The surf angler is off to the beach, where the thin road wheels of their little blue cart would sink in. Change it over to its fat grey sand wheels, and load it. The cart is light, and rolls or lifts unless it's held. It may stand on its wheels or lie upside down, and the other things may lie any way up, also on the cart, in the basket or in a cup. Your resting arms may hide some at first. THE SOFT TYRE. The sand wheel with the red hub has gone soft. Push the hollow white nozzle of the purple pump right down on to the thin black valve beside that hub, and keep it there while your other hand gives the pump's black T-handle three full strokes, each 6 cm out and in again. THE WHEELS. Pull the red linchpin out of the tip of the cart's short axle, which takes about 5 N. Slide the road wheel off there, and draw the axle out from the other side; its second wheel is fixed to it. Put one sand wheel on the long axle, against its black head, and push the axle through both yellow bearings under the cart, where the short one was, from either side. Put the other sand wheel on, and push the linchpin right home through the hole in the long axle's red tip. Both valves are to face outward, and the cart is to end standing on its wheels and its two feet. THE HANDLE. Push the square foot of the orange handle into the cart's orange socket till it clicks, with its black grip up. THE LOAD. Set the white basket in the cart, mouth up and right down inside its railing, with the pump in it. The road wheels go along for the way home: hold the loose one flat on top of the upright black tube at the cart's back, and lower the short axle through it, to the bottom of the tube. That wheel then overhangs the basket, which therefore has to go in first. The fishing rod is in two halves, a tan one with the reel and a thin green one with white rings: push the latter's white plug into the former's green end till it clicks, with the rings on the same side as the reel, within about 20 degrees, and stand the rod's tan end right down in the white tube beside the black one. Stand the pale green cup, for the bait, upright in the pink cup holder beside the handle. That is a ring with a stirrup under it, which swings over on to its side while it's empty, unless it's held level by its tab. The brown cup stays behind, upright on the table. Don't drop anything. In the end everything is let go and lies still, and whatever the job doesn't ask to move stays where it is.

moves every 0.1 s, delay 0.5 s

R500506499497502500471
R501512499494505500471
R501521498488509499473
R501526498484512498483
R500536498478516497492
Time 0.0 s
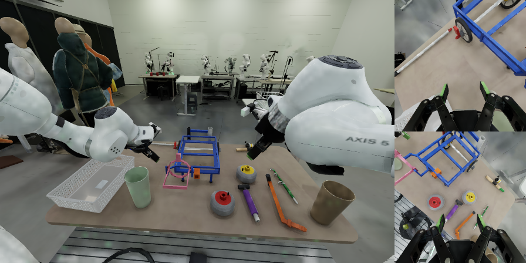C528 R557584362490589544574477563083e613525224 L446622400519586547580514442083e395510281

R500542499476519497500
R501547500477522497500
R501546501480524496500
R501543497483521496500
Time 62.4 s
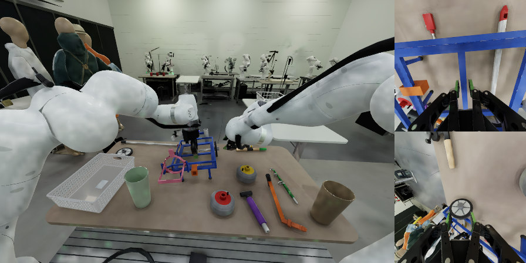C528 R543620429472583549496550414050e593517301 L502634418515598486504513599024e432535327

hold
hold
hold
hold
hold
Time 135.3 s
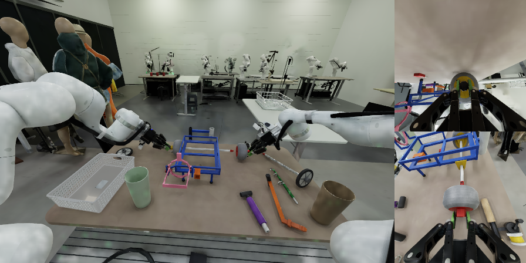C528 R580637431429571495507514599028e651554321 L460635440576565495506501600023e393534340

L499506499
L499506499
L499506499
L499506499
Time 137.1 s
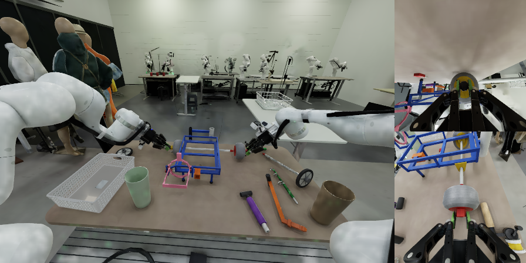C528 R577636432430572494505513599028e649554323 L460635440576565495506501600023e393534340

R493500501 L499506499
R492500501 L499506499
R492500501 L499506499
R493500501 L499506499
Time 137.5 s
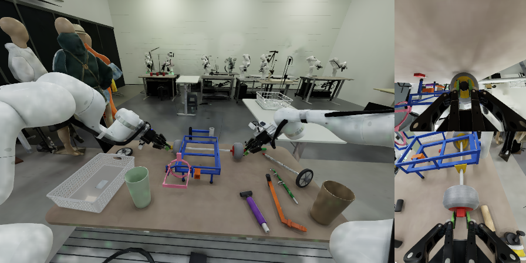C528 R575636432430572494505513599028e648554324 L460635440576565495506501600023e393534340

R496500501 L499506499
R498500501 L499506499
L499506499
L499506499
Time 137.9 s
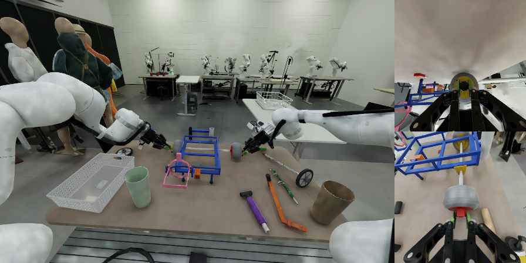C528 R572636432431572494505513599028e647554324 L460635440576565495506501600023e393534340

L499506499
L499506499
L499506499
L499506499
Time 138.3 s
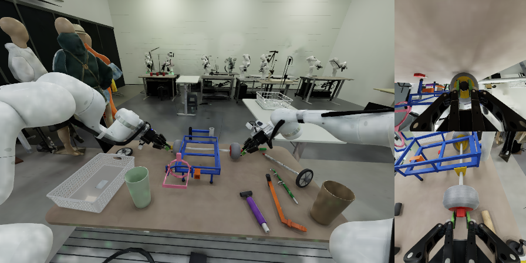C528 R571636432431572494506513599028e647554325 L460635440576565495506501600023e393534340

R492500501 L499506499
R485500501 L499506499
R476501502 L499506499
R473501502 L499506499
R474501501 L499506499
R474501501 L499506499
R481502501 L499506499
R487502501 L499506499
R492501501 L499506499
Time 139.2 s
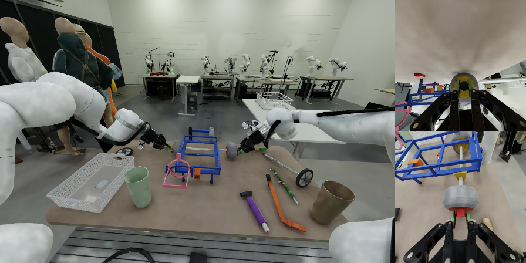C528 R564636433431572494506513599028e644554327 L460635440576565495506501600023e393534340

R492501501 L499506499
R492501501 L499506499
R493501500 L499506499
R497501500 L499506499
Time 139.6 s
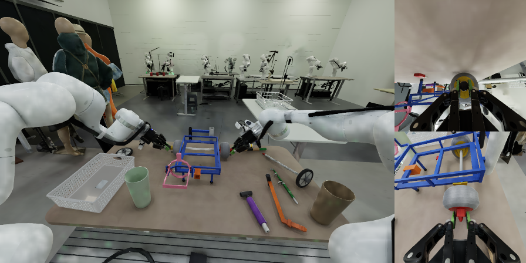C528 R554636434431572495506513599028e641554329 L460635440576565495506501600023e393534340

R498501500 L499506499
R498501500 L499506499
R498501500 L499506499
R498501500 L499506499
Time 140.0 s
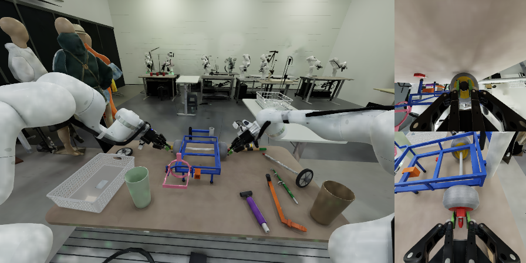C528 R551636434431572494506513599028e640555330 L460635440576565495506501600023e393534340

R498501500 L499506499
R498501500 L499506499
R498501500 L499506499
R498501500500500500524 L499506499
R498501500500500500524 L499506499
R498501500500500500524 L499506499
R501500500500500500517 L499506499
R503500500500500500508 L499506499
R501500498 L499506499
L499506499
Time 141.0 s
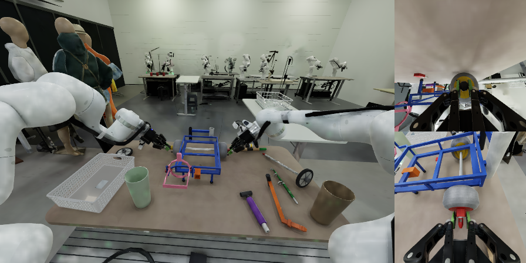C528 R551637434431572495506513599031e640555331 L460635440576565495506501600023e393534340

L499506499
L499506499
L499506499
L499506499
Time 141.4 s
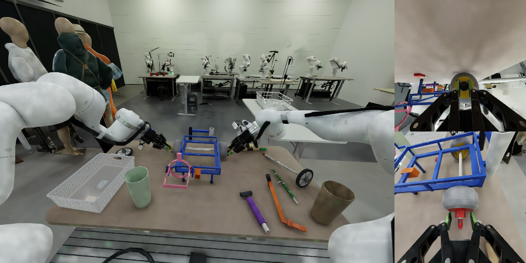C528 R551637434431572495506513599052e639555331 L460635440576565495506501600023e393534340

L499506499
L499506499
L499506499
L499506499
L499506499
L499506499
L499506499
L499506499
L499506499
R506494501 L499506499
R511489501 L499506499
R516482500 L499506499
R517481500 L499506499
R513481499500500499492 L499506499
R509481498499500498492 L499506499
R490477492499500497494 L499506499
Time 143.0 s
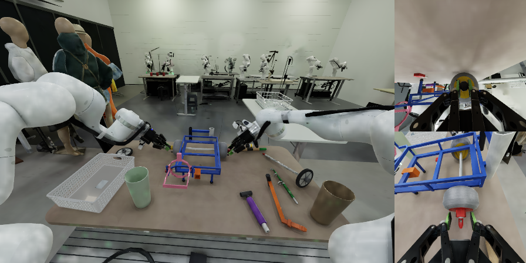C528 R552635434431572495506513599052e640554330 L460635440576565495506501600023e393534340

R474474487500501496500 L499506499
R457471482501502495500 L499506499
R450469481502502494500 L499506499
R447468481501501494500 L499506499
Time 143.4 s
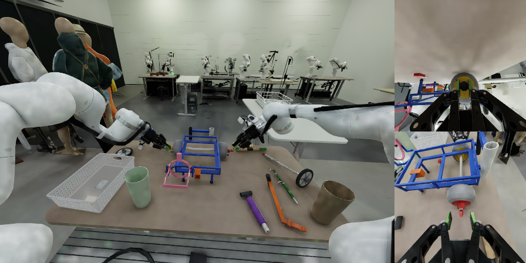C528 R559628434431573495506513599047e641550327 L460635440576565495506501600023e393534340

R448468482501500493500e464472491 L499506499
R448468482501499493500e461476492 L499506499
R448468483501499493500 L499506499
R447469484500499492500 L499506499
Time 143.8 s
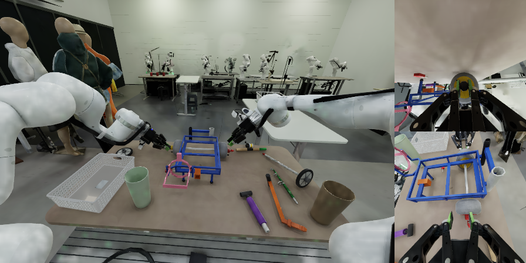C528 R546616428436577497508511599044e635541323 L460635440576565495506501600023e393534340

R449472485500498490500 L499506499
R447475484500497487500 L499506499
R445478484500497486500 L499506499
R449491488500497485500 L499506499
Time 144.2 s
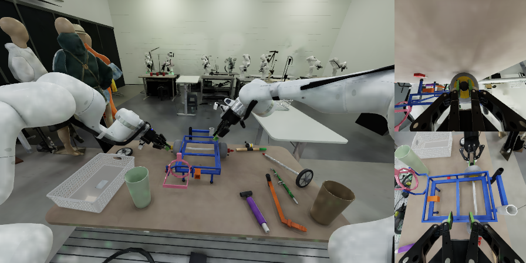C528 R523602419444583498509508599044e620530319 L460635440576565495506501600023e393534340

R453502491500497485500 L499506499
R461523494500498485500 L499506499
R466534495501499485500 L499506499
R474549496501499486500 L499506499
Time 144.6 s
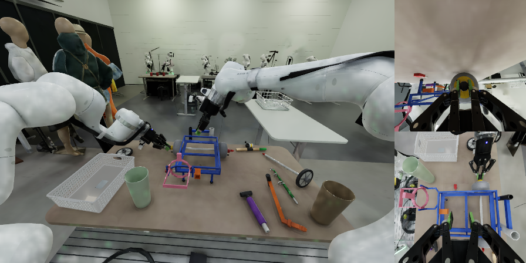C528 R500591411458591497506506600044e603528320 L460635440576565495506501600023e393534340

R476556498501500488500 L499506499
R480558499502500491500e468524506 L499506499
R481555498503501493500e471522503 L499506499
R481543496503501495500 L499506499
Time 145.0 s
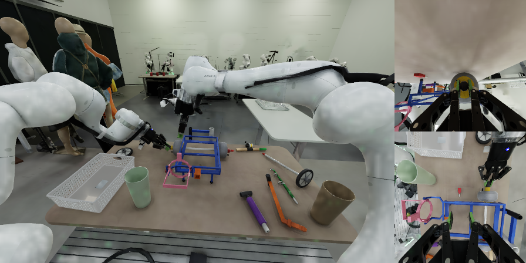C528 R481595405480598496502504600044e583536327 L460635440576565495506501600023e393534340

R481536496502501496500 L499506499
R485522499 L499506499
R488513499502500499500 L499506499
R494504500 L499506499
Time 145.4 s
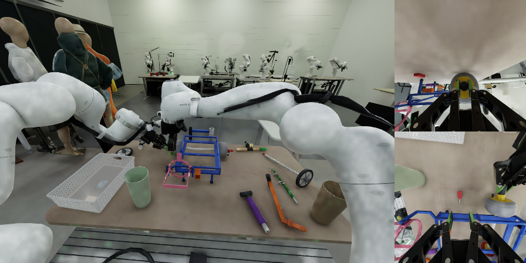C528 R471619403496600498502502600044e569547331 L460635440576565495506501600023e393534340

R498502501 L499506499
R500501502 L499506499
L499506499
L499506499
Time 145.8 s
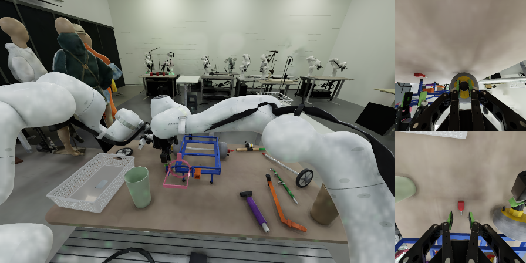C528 R464632401500600501503499600044e562553332 L460635440576565495506501600023e393534340

L499506499
L499506499
L499506499
L499506499
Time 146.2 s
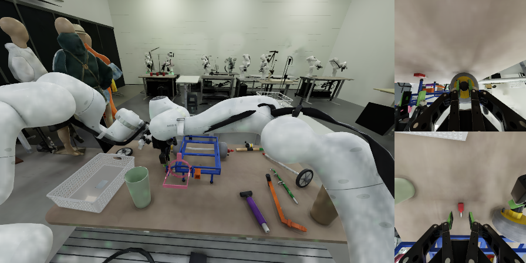C528 R463633401501600502503498600044e561554331 L460635440576565495506501600023e393534340

L499506499
R500507500 L499506499
R500514500 L499506499
R499520501 L499506499
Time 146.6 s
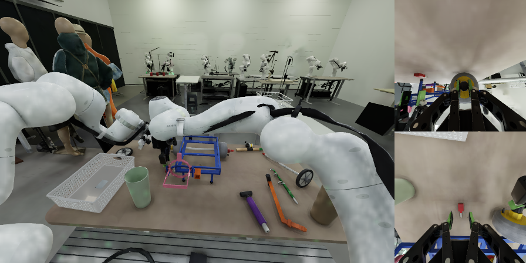C528 R463633401501600502503498600044e560554331 L460635440576565495506501600023e393534340

R499520501 L499506499
R500517500 L499506499
R500515500 L499506499
R500512500 L499506499
R500510501 L499506499
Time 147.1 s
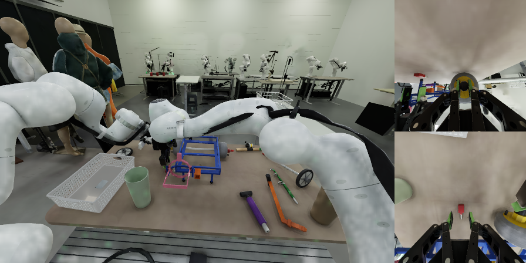C528 R463637401501600502502498600044e560555332 L460635440576565495506501600023e393534340

R500505500500501500460 L499506499
R500501500500501500460 L499506499
R500499500500500500460 L499506499
R500499500500500500468 L499506499
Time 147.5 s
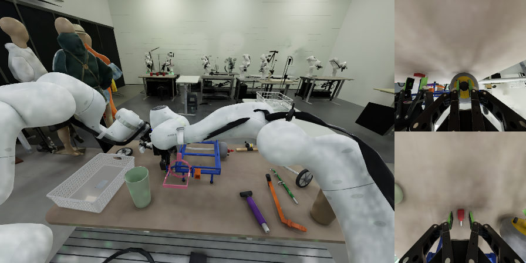C528 R463644401501600502502498600044e560557333 L460635440576565495506501600023e393534340

R500500500500500500478 L499506499
R500500500500500500481 L499506499
R500500500500500500481 L499506499
R500500500500500500481 L499506499
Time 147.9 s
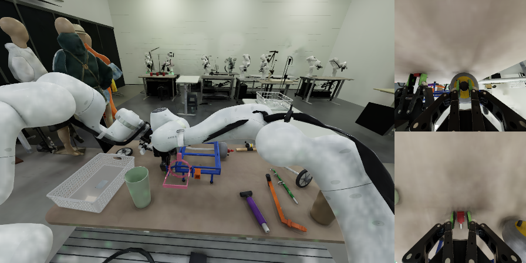C528 R463646401501600502503498600027e560558333 L460635440576565495506501600023e393534340

L499506499
L499506499
L499506499
L499506499
L499506499
L499506499
L499506499
L499506499
L499506499
L499506499
L499506499
L499506499
R499491496 L499506499
R498482493 L499506499
R498466487 L499506499
R499457483 L499506499
R502447480 L499506499
R504442478 L499506499
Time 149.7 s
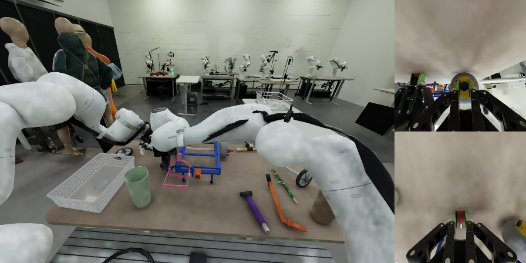C528 R463645401501600502503498600019e560557333 L460635440576565495506501600023e393534340

R508440479501499501490 L499506499
R511441480502498502490 L499506499
R520444483503496503490 L499506499
R527445486503494505490 L499506499
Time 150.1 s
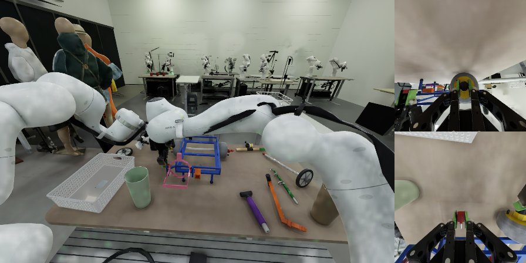C528 R462630396501600502503498600019e561550329 L460635440576565495506501600023e393534340

R536455492505492508490e542453457 L499506499
R541464497507489511490e542453443 L499506499
R543480502508489512490 L499506499
R540489504507489512490 L499506499
